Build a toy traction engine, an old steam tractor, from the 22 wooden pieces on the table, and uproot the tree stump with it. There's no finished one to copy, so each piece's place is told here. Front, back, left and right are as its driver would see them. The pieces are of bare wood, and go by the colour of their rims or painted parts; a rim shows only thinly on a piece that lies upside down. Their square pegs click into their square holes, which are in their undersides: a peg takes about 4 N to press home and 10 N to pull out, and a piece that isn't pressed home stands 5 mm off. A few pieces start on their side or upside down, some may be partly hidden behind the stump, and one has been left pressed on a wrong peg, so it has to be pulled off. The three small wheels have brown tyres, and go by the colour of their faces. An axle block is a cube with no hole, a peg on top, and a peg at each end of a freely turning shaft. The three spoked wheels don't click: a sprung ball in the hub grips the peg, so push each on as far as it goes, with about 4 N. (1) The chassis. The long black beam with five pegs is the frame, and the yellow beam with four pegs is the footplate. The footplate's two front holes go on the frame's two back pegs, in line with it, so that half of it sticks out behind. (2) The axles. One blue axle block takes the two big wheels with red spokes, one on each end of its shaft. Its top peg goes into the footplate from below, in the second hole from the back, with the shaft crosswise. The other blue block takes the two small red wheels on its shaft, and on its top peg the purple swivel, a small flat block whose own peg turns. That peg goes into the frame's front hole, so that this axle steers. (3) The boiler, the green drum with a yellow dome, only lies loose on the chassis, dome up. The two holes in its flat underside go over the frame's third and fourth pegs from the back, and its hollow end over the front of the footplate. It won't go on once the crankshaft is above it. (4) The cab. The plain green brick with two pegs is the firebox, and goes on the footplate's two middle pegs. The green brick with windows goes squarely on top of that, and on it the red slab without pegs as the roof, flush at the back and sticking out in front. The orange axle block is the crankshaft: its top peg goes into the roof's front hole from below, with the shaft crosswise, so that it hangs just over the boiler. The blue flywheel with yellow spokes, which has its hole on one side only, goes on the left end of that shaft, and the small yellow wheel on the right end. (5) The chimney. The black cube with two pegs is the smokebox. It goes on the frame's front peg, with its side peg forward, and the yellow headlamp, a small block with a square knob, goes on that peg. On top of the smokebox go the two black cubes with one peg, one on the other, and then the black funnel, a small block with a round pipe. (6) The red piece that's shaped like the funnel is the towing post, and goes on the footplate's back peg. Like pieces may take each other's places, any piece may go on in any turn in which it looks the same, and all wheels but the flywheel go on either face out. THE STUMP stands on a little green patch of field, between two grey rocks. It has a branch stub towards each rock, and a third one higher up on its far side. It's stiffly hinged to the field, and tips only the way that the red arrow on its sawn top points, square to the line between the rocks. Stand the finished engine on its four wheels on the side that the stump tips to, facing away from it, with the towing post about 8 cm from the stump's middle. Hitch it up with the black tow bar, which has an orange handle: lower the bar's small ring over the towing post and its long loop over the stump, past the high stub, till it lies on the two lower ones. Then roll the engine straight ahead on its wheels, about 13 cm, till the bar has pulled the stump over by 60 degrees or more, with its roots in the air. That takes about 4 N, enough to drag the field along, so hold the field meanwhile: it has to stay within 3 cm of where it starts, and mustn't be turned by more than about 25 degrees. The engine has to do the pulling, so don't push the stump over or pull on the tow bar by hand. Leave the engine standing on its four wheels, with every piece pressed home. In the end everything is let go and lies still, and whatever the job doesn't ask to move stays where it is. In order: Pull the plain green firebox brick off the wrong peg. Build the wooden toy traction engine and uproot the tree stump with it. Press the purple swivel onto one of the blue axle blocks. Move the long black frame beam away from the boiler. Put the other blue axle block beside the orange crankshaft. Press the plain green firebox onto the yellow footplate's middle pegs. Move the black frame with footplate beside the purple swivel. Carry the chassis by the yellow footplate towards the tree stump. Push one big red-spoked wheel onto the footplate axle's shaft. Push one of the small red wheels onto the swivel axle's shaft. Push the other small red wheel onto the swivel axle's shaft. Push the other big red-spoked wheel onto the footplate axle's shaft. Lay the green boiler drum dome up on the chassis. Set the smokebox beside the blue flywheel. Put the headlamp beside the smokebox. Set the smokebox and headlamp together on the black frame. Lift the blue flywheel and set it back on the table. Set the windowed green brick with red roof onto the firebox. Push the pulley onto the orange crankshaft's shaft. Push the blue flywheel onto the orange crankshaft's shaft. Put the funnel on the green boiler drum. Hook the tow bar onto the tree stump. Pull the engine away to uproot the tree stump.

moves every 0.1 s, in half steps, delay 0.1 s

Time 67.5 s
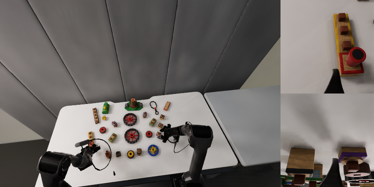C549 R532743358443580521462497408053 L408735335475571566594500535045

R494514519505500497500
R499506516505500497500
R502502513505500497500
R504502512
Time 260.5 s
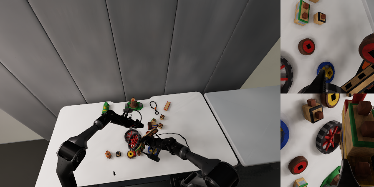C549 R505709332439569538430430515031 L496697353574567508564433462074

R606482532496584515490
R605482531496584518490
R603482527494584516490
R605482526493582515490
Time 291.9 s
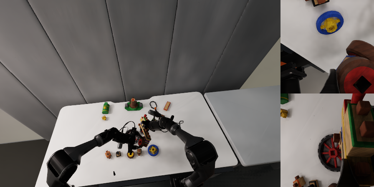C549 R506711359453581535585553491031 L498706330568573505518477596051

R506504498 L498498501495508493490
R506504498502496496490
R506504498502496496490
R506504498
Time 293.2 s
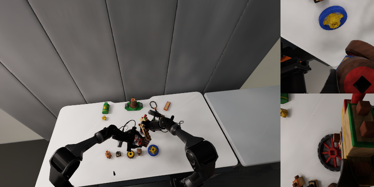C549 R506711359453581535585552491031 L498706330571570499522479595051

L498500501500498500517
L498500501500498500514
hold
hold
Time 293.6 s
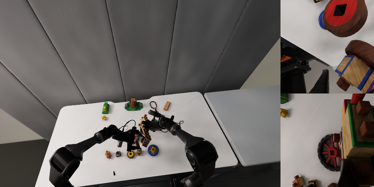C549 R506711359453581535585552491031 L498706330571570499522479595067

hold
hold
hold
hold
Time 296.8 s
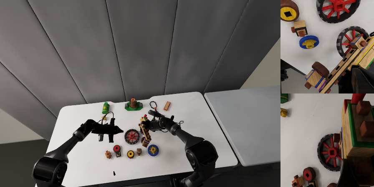C549 R506711359453581535585552492031 L464699346565573521495477597000

R525468504502508503490 L347494572494436502500
R552434507502516506490 L345496576494436502500
R598414516502530506490 L345492579497442502500
R632410524503542505490 L343488580500446503500
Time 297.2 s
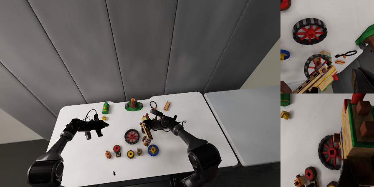C549 R510705359454580537584553489031 L440697357554575539462479590000

R656424526502548503490 L367496568498460501500
R666436526501552502490 L389502555498472501500
R671452526500552500490 L434506532497486500500
R673462526499554498490 L470508516496494498500
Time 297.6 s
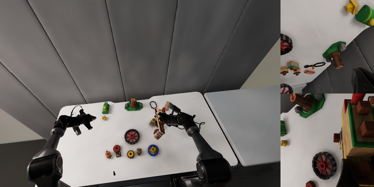C549 R536693363464580549578554468031 L418695368542575552444476579000

R675474525499554498490 L493508505495498496500
R675484525500556500490 L500508500495500496500
R676498527502556499490 L500508500495500496500
R679512530502556499490 L500508500495500496500
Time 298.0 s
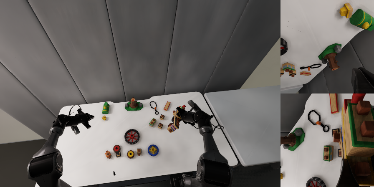C549 R565689367482580557566553446031 L416695369541575552443476578000

R647532528500546500490 L500506500
R618542524500538500490
R569530517501524502490
R535514512503514500490
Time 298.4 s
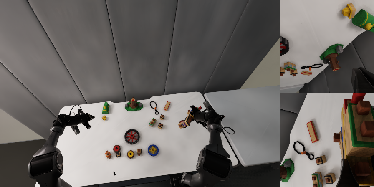C549 R587694370496581558552551432031 L416696369542575551442479579000

R516502508503508500490
R509500509504506502490
R509500509504506502490
R509500509503506500490
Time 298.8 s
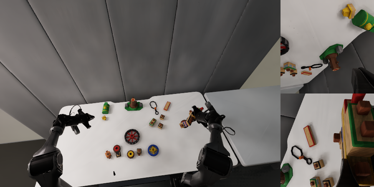C549 R589695371497581558550551431031 L416696369542575551442479579000

R507502507
R505502504
hold
hold
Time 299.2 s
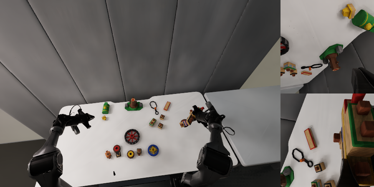C549 R590696372498581559549552430031 L416696369542575551442479579000

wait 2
L522524479500520510500
L545546460501540519500
L563566440503572532540
L573574431505594541540
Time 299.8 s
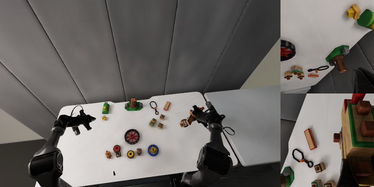C549 R590696372499581559548552430031 L419700366543577546453476585005

L568570434508604546540
L562568436509608547540
L556564438509610547530
L551562441509610547514
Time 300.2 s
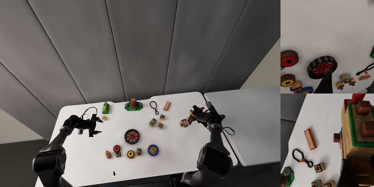C549 R590696372499581559548552430031 L430710357543587525512467593066

L548560444509610547500
L546558447511608546500
L547556449511608543500
L547558449511608543500
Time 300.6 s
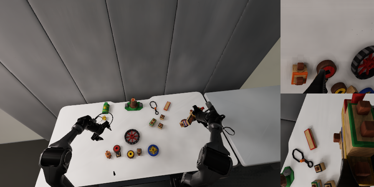C549 R590696372499581559548552430031 L439719348529595506571474565074

L553566443510610542500
L556574438510610542500
L556570441509590533500
L553564447506568525500
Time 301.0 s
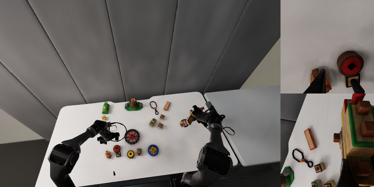C549 R590696372499581559548552430031 L448729338508600499599492511074

L534542468504538512500
L517522486503518505500
L505508494503506500500
L502504496
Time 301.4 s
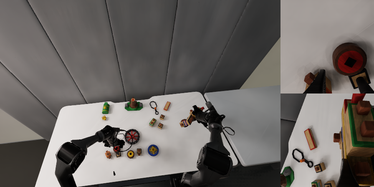C549 R590696372499581559548552430031 L453735334500600500599500489074

L504504495
L504504495
L502504496
hold
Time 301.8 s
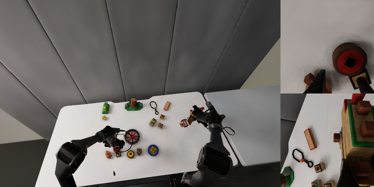C549 R590696372499581559548552430031 L453736333500600500599500488074

hold
hold
hold
L498516501
L497534502500502500500
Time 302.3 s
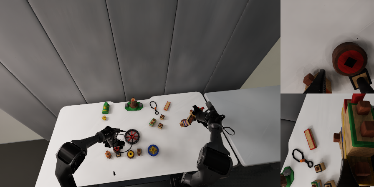C549 R590696372499581559548552430031 L454736333500600500599500487074

L498550504
L497558502
L495550503
L494540502
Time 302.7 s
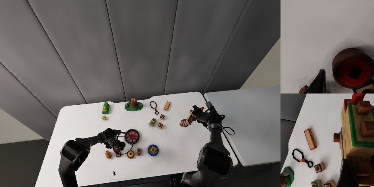C549 R590696372499581559548552430031 L454743333500600501599500486074

L494524502
L494514502
L494508502
L496506501
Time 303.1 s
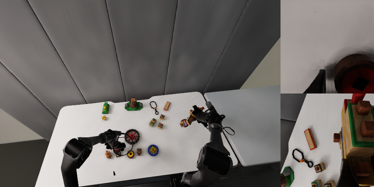C549 R590696372499581559548552430031 L454747333500600501599500486074

L494506499
L494504499
L496504501498498501460
L497502500498498501460
L498502501500500500460
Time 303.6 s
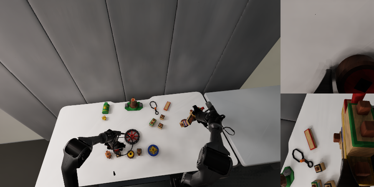C549 R590696372499581559548552430031 L453747333500600500599500486055

L498500501500500500460
L500500500500500500460
L500500500500500500460
hold
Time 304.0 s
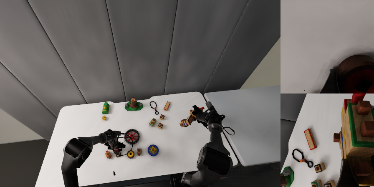C549 R590696372499581559548552430031 L453747333500600500599500486051

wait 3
R466480507505498504490 L502482499
R433458516511498505490 L502464496
R385458525516496508490 L532432521521524492490
R352462530520494510490 L565404547544546483490
R338484532520492510490 L580398561565568474490
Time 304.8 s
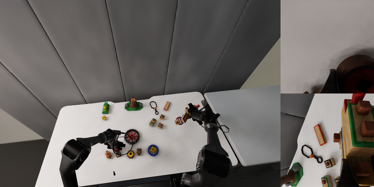C549 R578692375495578563547557433031 L455742334502600505598499482051

R337500533518492512490 L580406564574578467490
R341514532520492510490 L563424551577570470490
R342522534521494512490 L552438542576558473490
R347542533519492513490 L552444532565542478490
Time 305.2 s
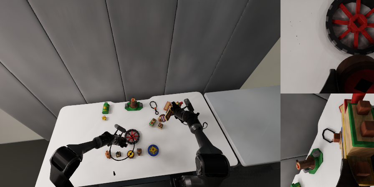C549 R551692380487570570545567441031 L466730343525590536583499445051

R400534522513494508490 L541448527555528491490
R452516512508496501490 L528456522540516501490
R438522517511496505490 L535446524556516509490
R406552523515492507490 L559418541571522513490
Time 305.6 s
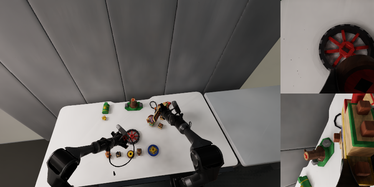C549 R535698384482566573543572446031 L471726346538576552573510432051

R375582525515488511490 L582390560583530517490
R400592518511490509490 L566418558560522511490
R429584511507494507490 L546458551533512506490
R463546507507494503490 L524486530513502501490
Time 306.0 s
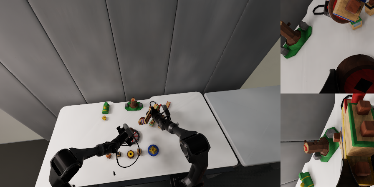C549 R519713387477562575541576450031 L481715354541558571561540432051

R481514504507496500490 L515490514507502500490
R490494503506498501490 L510486510506500498490
R493490500507496500490 L509482509506500498490
R496492501506496498490 L509482509506500498490
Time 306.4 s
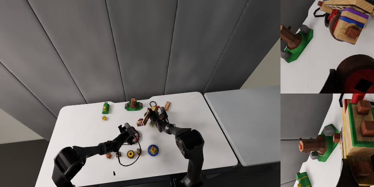C549 R516717388476561576541577451031 L482716355541557571560542432051

R494492499 L509482509506500498490
R494494499 L506486505
R496496498 L507490503
R496496498 L503494500
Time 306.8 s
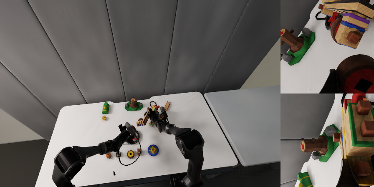C549 R516717388476559577541578453031 L483714356542555572560543433051

R499498498
hold
hold
R500496500
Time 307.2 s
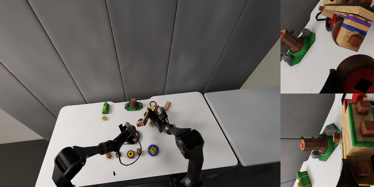C549 R516717388475559577542578453031 L483714356542555572560543433051

R501496502
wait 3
L514494502502498499490
L527488503505496497490
L536484506507494495490
L537488508505492497490
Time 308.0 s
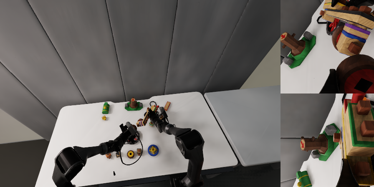C549 R516717388475559577542578454031 L486712357542553574562543434051

L529496506502494499490
L523502505
L512508506
L504512509
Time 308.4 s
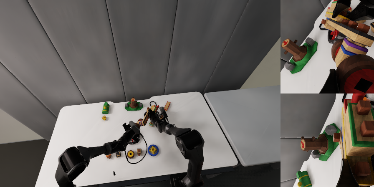C549 R516717388475559577542578454031 L491710358540550576565543437051

L501514509
L500514507
L500514507
L500514507
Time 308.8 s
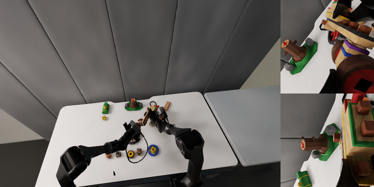C549 R516717388475559577542578454031 L492710359540550577565543438051

L499512506
L500512503
L500510503
L500510503
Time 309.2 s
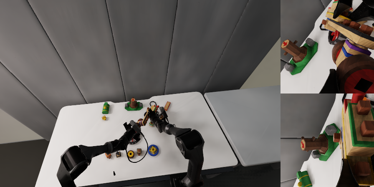C549 R516717388475559577542578454031 L492710360540550577565544438051

L500510503
L500510500
L500508500
L502504499
hold
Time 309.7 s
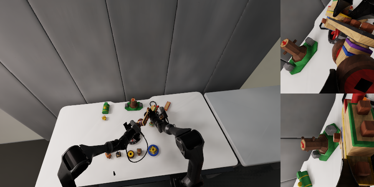C549 R516717388475559577542578454031 L492711360540551576565544437051

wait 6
L500502500
L501502502
hold
hold
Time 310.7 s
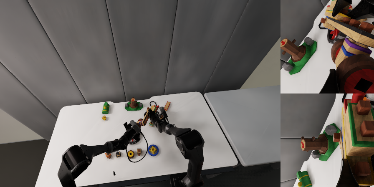C549 R516717388475559577542578454031 L492712360540551576564543437051

hold
L501502502
hold
L501502504
L501502504
L501502504
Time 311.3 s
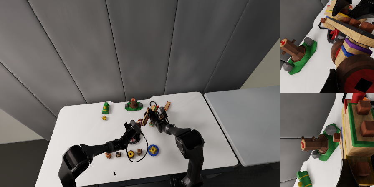C549 R516717388475559577542578454031 L492712360540551576564543437051

L502502503
L502504503
L501504502
hold
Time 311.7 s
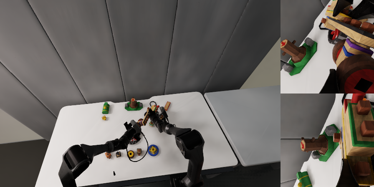C549 R516717388475559577542578454031 L492712361540551576564544437051

hold
hold
hold
hold
hold
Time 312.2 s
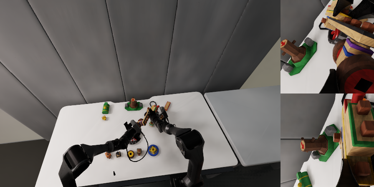C549 R516717388475559577542578453031 L492712361540551576565543437051

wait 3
L494494492494502502490
L490488483490506503490
L482492481491506501490
L472492485
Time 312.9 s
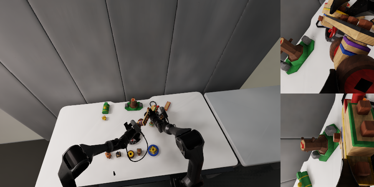C549 R516717388475559577542578454031 L492713360541554574563542434051

L466496487
L467500484
L468500483
L468500483
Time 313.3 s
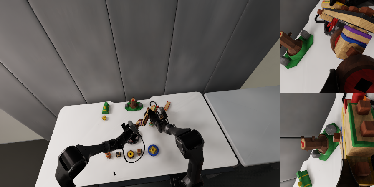C549 R516717388475559577542578454031 L487714358541556572562540433051

L476492490
L485486496506498498490
L493482500506498498490
L493482500506498498490
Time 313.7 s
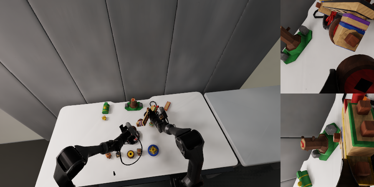C549 R516717388475559577542578454031 L484716356541557571562540432051

L494482499
L494482499
L496486501
L499492498
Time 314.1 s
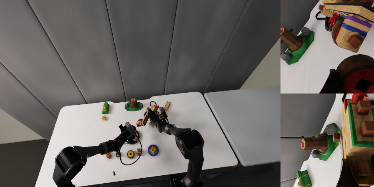C549 R516717388475559577542578454031 L484714357541555572562541433051

hold
hold
hold
hold
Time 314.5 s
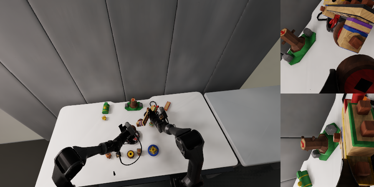C549 R516717388475559577542578454031 L484714356541555573562542434051

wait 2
L513494501505504507490
L527490503508510514490
L535482507511512519490
L538480512513512518490
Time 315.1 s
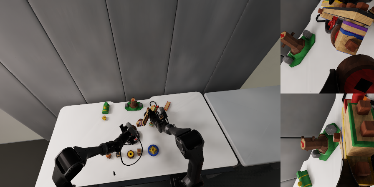C549 R516717388475559577542578454031 L486712356541554573559546433051

L533490511507508513490
L527500510500506507490
L517506510
L513512511
